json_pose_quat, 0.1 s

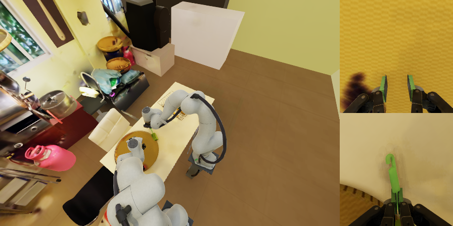R 570 -256 31, 6 -2 -100, -63 -77 -2, 5. L 491 13 58, 17 -6 -98, -31 -95 0, 41. Camera 63 148 1184, 31 -48 -82, -85 -53 0
{"right": {"position": [0.570, -0.256, 0.031], "rotation": [0.000, 0.941, -0.337, 0.034], "gripper": 0.005}, "left": {"position": [0.491, 0.013, 0.058], "rotation": [0.014, 0.984, -0.155, 0.089], "gripper": 0.041}}

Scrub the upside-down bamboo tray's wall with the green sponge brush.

{"right": {"position": [0.605, -0.235, 0.032], "rotation": [0.006, 0.970, -0.241, 0.023], "gripper": 0.000}, "left": {"position": [0.473, 0.023, 0.036], "rotation": [0.011, 0.985, -0.155, 0.068], "gripper": 0.040}}
